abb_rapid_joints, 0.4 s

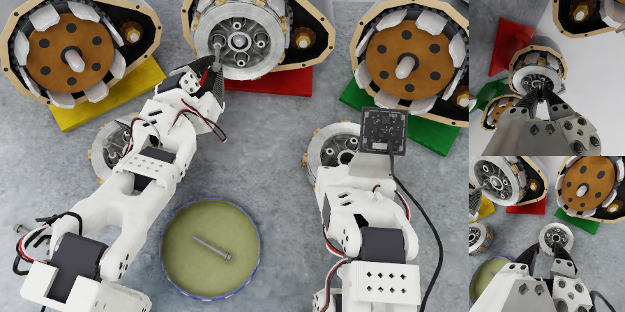R joints -1 -65 58 51 -88, 183 -131 118, 75 -3 -66, -6 -100 -1, 22. L joints 11 -1 40 -29 43, 300 29 144, 95 -28 -15, 29 59 75, 4. Camera -23 -2 567, 42 -1 -91, 2 -100 1
T_ROB_R: MoveAbsJ [-0.9,-65.3,58.3,51.0,-88.1], vmax, fine, tool0;
T_ROB_R: g_MoveTo 21.5;
T_ROB_L: MoveAbsJ [10.5,-0.6,39.9,-28.8,42.7], vmax, fine, tool0;
T_ROB_L: g_MoveTo 4.3;

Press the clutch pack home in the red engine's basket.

T_ROB_R: g_MoveTo 21.8;
T_ROB_L: MoveAbsJ [11.0,-5.9,50.3,-38.9,52.7], vmax, fine, tool0;
T_ROB_L: g_MoveTo 0.0;
